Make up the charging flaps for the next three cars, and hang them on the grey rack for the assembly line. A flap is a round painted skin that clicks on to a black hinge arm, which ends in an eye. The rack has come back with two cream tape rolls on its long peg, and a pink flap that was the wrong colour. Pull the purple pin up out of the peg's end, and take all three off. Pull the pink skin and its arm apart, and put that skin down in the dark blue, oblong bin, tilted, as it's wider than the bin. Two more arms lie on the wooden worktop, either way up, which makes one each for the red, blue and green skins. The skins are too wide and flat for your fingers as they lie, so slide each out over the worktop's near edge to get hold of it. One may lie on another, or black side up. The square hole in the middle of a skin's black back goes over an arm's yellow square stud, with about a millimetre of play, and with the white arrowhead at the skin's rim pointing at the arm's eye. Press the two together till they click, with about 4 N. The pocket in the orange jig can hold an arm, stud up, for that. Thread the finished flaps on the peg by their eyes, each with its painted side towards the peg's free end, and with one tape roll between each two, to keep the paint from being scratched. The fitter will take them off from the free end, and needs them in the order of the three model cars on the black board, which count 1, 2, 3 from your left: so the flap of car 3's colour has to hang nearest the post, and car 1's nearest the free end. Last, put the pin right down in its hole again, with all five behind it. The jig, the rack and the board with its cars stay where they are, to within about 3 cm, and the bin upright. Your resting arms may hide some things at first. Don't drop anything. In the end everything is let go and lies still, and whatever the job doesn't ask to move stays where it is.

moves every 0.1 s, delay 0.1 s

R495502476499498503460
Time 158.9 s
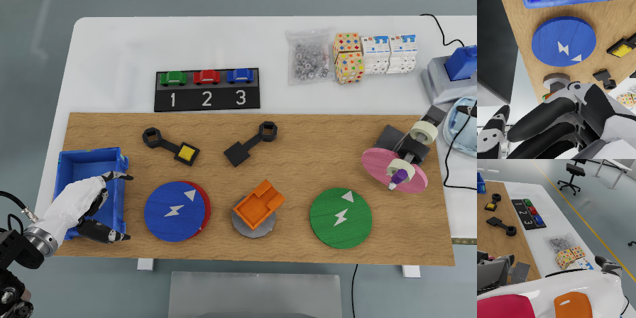C569 R594641340428545553545472585100e610629223 L443674293568573505498495600101e394620199

R491504452499497507460
R487511444497495511461
R482516446496492514480
R474517450496490519491
R470519453495489522500
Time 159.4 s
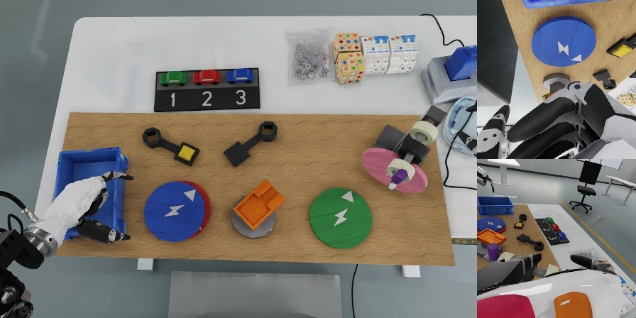C569 R586644318415530544540482590037e612631206 L443674293568573505498495600101e394620199

R467520454494487525500
R467520455494487526500
R482514475497494515500
R495507492499499504500
hold
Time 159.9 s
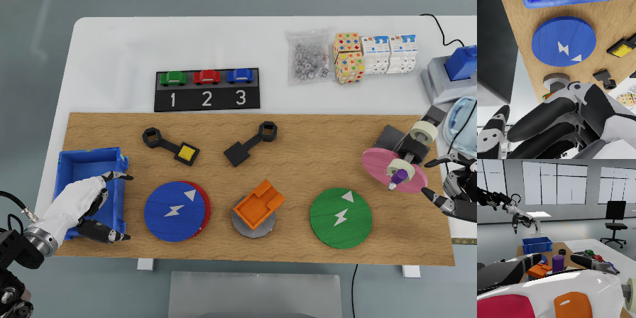C569 R572651300403500526526500597037e608635194 L443674293568573505498495600101e394620199

hold
hold
R494511503
R489522505
R483517506
R482505506
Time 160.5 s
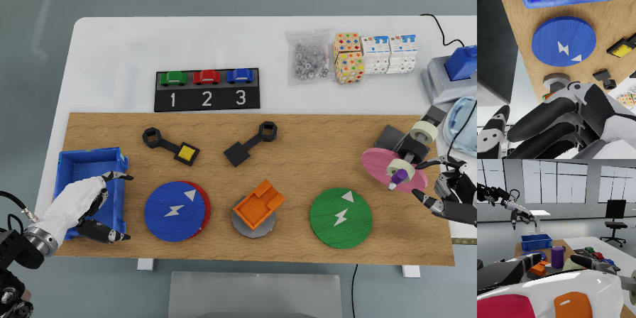C569 R569657301404501527527500596037e606638195 L443674293568573505498495600101e394620199

R485500504
R488499502
R494500501499499501464
R497500501499499501464
R499500501500500500487
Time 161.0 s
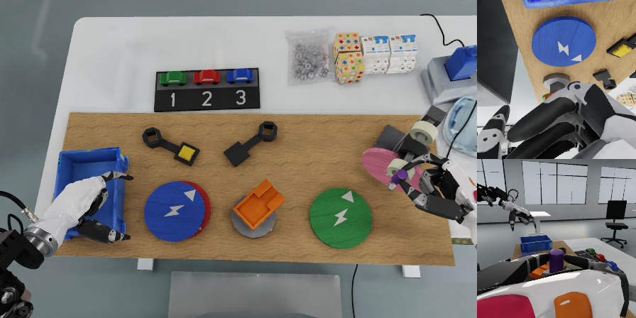C569 R564657302403500526526500597017e604640197 L443674293568573505498495600101e394620199

R499500500500500500487
R499500500500500500487
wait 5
R500492500
R500483500
R501475500
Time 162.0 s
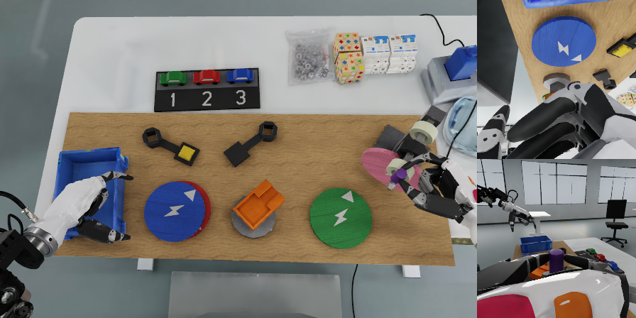C569 R564656302404500526526501596017e605639197 L443674293568573505498495600101e394620199

R501474499
R509497488501497487490
R518521478500494475490
R524535472499493469490
R525538470500492467490
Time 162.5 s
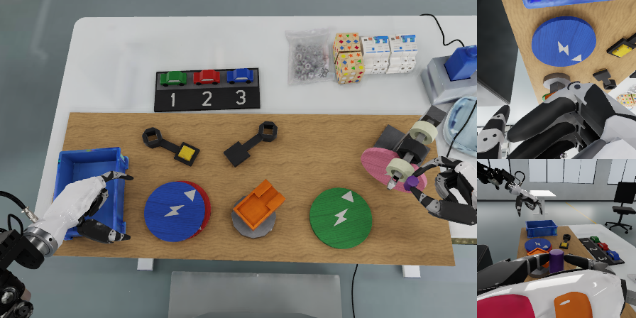C569 R568655297405522521520495598017e610632193 L443674293568573505498495600101e394620199

R525540473500491466490
R524540476499491466490
R523539482499492467490
R523539487500492467490
R523539494500492467490
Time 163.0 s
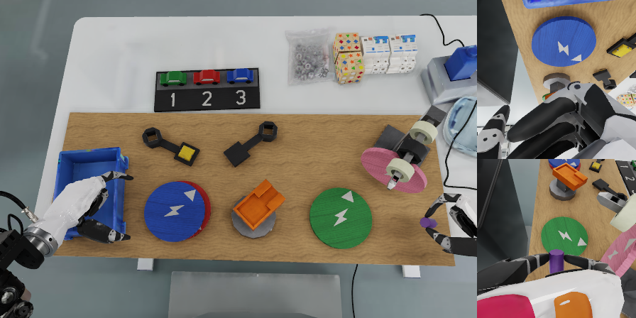C569 R580676285434575508499489599017e616622190 L443674293568573505498495600101e394620199

R523538500500492468490
R522537506500491468490
R522538509500491468490
R517536509501493474490
R512536507501495480490
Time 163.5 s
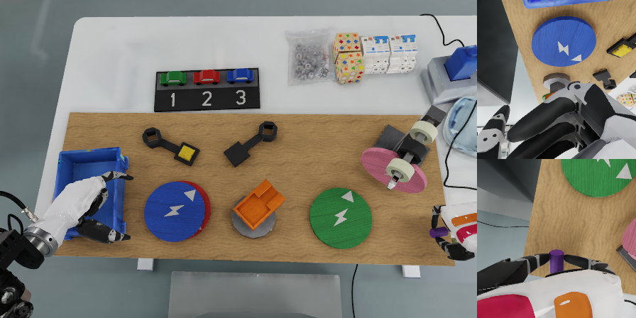C569 R592697285487599500479497598017e616624197 L443674293568573505498495600101e394620199

R506531504500498490490
R500526502
R500517501e500501511
R499512500e503496511
R504503503501500498527
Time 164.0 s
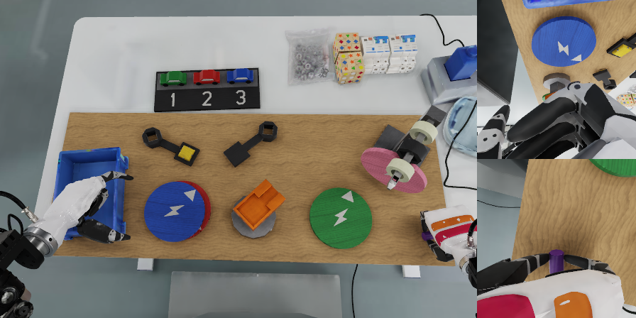C569 R594711286499600500476500597017e613630202 L443674293568573505498495600101e394620199

R503500502500500499527
R502500501500500500516
R502500500500500500506
hold
hold
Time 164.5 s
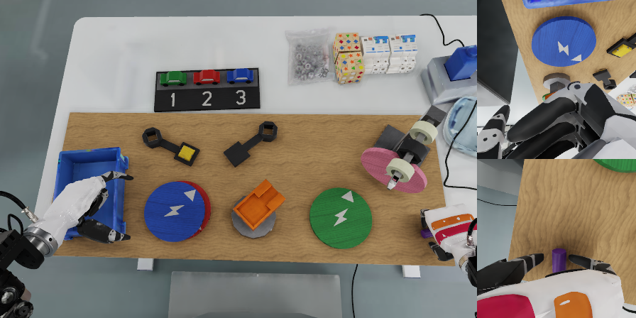C569 R594711286500600501476499597032e614629203 L443674293568573505498495600101e394620199

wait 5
R500484500
R500467500
R494453501501496498510
R488448500501492498510
R483443500502489498515
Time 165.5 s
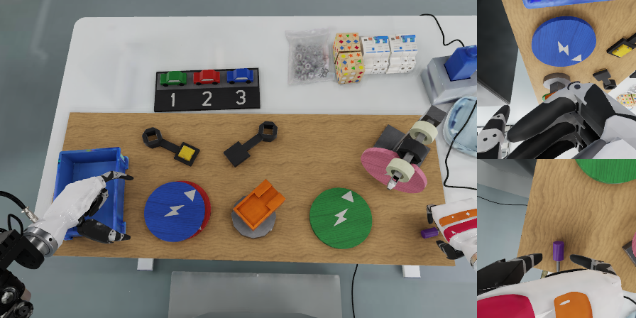C569 R592698286500600500473500596037e618621202 L443674293568573505498495600101e394620199

R481440500502488497513
R478440501502486496516
R478439504502485495513e508461508
R477440508502484494509
R476440513504482492506
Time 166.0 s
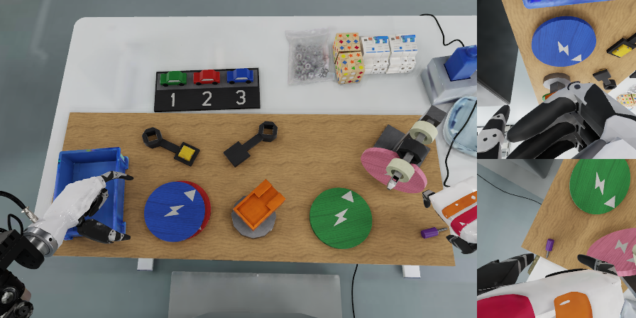C569 R581668286505600502451501587056e623604205 L443674293568573505498495600101e394620199

R475443522504479488505
R475446529504477485500
R481467542505480485500
R489490549505483484500
R495516549502487484500
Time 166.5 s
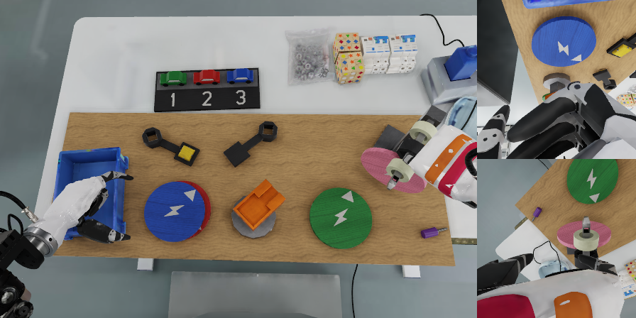C569 R573648299528595511425514565058e620601221 L443674293568573505498495600101e394620199

R498529551502489485500e479497544
R498521529501494492500e487494525
R499501511502499498500
R499497503
hold
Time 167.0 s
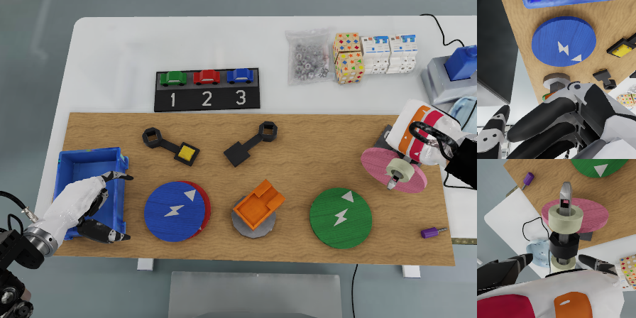C569 R573656314541590517421526556058e614601235 L443674293568573505498495600101e394620199

hold
R491507490
R483514480
R482520477499498500500
R486519482e500498500
R494515490e500492502
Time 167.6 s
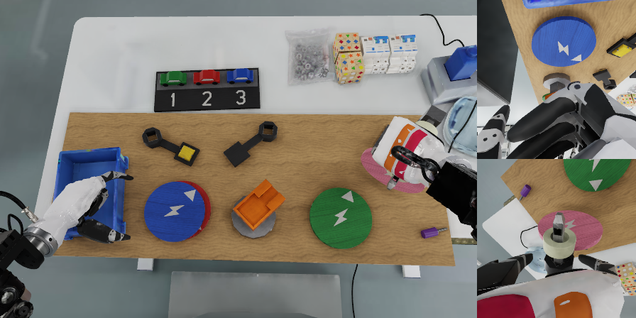C569 R567661308541590517421525556058e615604234 L443674293568573505498495600101e394620199

R502508499
R503503502501500500460
R502502500500500500460
R501501500500500499461
R501500500500500499462
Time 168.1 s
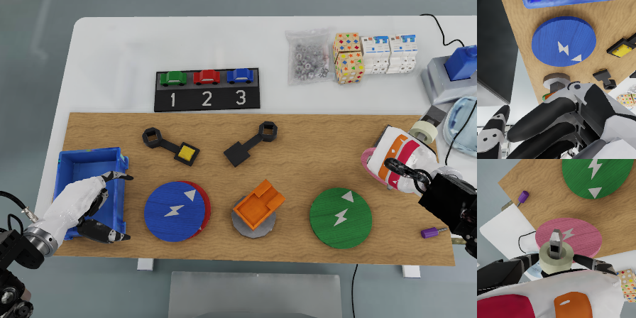C569 R566665307540590518421525555043e615602234 L443674293568573505498495600101e394620199

R501501499499500500462
R500501499499500500462
hold
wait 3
R501499500
R501497500
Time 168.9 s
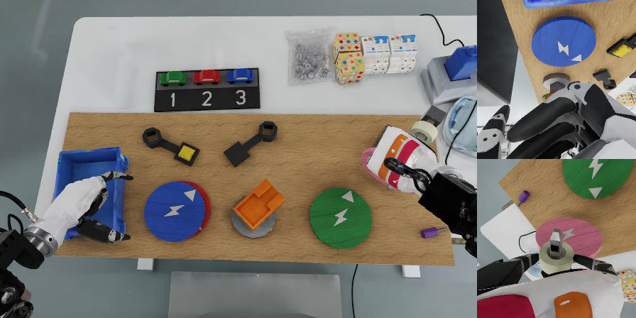C569 R567665307541590517421525555043e615602235 L443674293568573505498495600101e394620199

R493497490
R486498480e501491500
R481500474e500491501
R483497476
R480498473
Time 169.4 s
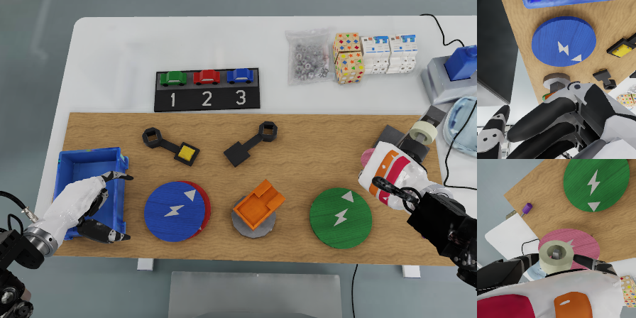C569 R562664299541590517421526556043e615600234 L443674293568573505498495600101e394620199

R477500470
R493513470500507509490e507508485
R511525471500515517490e517505465
R532535472498523521490
R536539473497526524490
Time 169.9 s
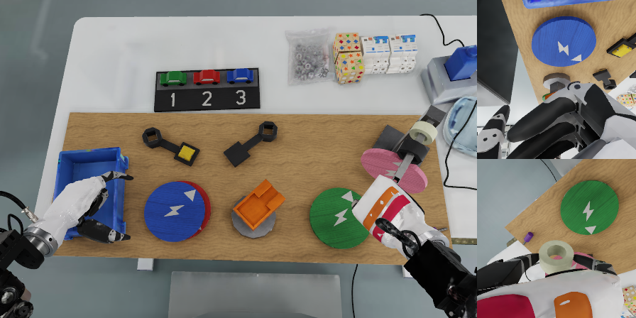C569 R559670285527595513426512567043e618603227 L443674293568573505498495600101e394620199

R535535482497528524490
R529531488497527524490
R522524495499527524490
R519522499498527524490e500514480
R514519503498526525490e499519483
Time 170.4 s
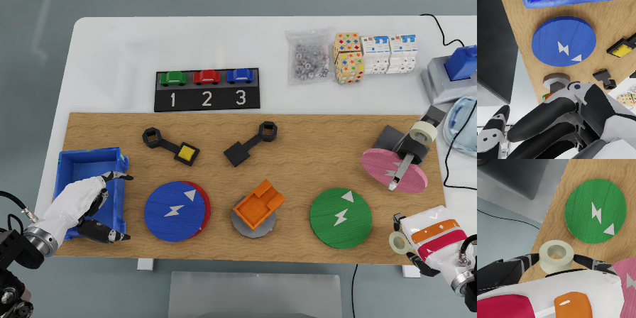C569 R572685279486599507466489593043e622604211 L443674293568573505498495600101e394620199

R510519503499527526490
R508517505499527525490
R507515507499526525490
R507514509499526525490
R507515508499526525490
